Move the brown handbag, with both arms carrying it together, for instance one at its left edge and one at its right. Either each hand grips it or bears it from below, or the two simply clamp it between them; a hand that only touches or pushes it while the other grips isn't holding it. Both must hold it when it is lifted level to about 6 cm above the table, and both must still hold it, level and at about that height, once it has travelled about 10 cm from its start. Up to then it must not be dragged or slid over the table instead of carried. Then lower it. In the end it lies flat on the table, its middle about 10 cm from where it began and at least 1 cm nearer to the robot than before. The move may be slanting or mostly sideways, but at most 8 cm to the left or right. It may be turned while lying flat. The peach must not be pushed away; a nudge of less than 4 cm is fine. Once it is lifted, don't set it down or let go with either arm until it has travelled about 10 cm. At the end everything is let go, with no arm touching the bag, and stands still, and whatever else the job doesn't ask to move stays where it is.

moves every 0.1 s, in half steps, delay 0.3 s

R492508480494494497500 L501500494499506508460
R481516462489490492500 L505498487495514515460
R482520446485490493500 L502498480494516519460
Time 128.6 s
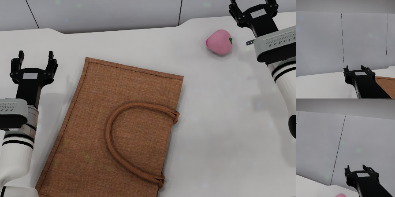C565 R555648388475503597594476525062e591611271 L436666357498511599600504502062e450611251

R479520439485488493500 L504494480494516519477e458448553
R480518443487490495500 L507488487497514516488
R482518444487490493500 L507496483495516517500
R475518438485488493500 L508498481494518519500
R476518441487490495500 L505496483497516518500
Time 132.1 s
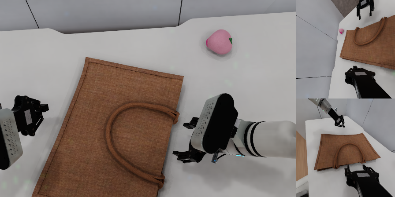C565 R518678310451583526535491593062e600616256 L442678329540567563509565425003e441581275

R502508500482482486500 L501510496493524527500
R504506503490492490500e487474546 L502506498495514515500
R501500506e500486522 L504502501497504504500
R504502501
hold
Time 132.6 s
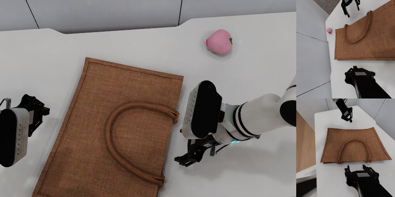C565 R518681308457590507521503598062e597610270 L442680328535578552482560422003e448577279

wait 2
R500520498 L507522497
R499540496 L513542494
R499550494 L512552490
R497548495 L505550495
R490536498e493498507 L507538495
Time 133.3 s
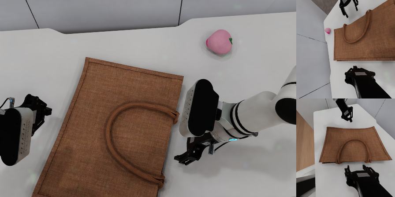C565 R518683308458591507521502598062e597609273 L443683328535579551481559422003e449578279

R484524499e491492515 L514526492
R478508508 L521510494
R478502508 L523502494
R471494505 L527494497
R469488504 L529490495
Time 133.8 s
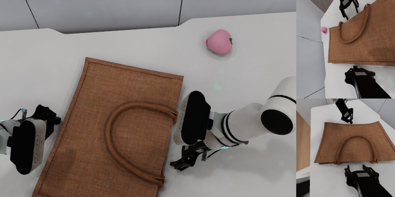C565 R516692308459591507521503598062e594610273 L446693327535579551481559422003e449585276

R475476503e496484522 L525478499
R477462502e508480524 L522470500
R479442504503498507500 L524448504503504494500
R479428502503498507500 L524434502503506494500
R477428502503498507500 L524434504503504496500
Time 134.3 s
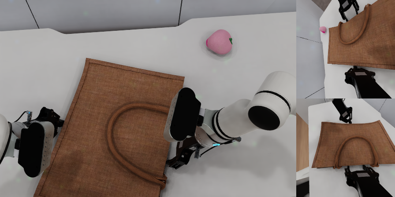C565 R514691309461592506522503597062e591607276 L448691325532580551481558421002e453581279

R477434504503498507500 L524442502501504496500
R479456502503496507500 L524464502501504494500
R477476502503496507500e502490511 L524484502501504494500
R480486500501498506500 L525496499501504494500
R477486502501498506500 L525496499501504494500
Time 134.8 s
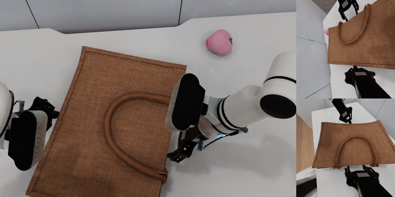C565 R514679309461592506522503598062e594604280 L448678326531580551480558421002e456572283

R477488502501500506500 L525496499501504494500
R477488502502500509500 L525496499501504494500
R478488500502498509500 L523496498501504494500
R478486500501498506500 L523496498501504494500
R478486500501498506500 L523496498501504494500
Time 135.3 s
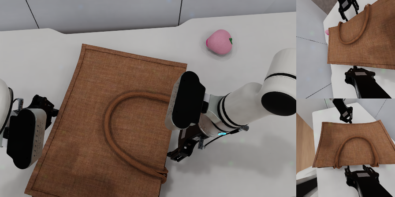C565 R514678309461592506522503598062e594602281 L448677326532580551480559421002e456571283

R493488484501498506500 L535496484501504494500
R506488471501500506500 L549496468501504494500
R521490453 L566496453499502494500
R528490448503498507500 L571496446499502494500
R523490455503498507500 L566496451500504492500
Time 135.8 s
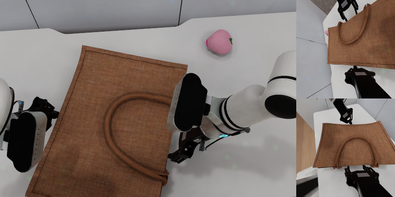C565 R515678307461592506521503598062e596603280 L449677324531580551479559422002e457571283

R523490453 L566494453501504492500
R524488449 L569494448501502494500
R515490462 L558496460500502492500
R502490480 L545496478501502492500
R495488485501500506500 L538494483501502494500
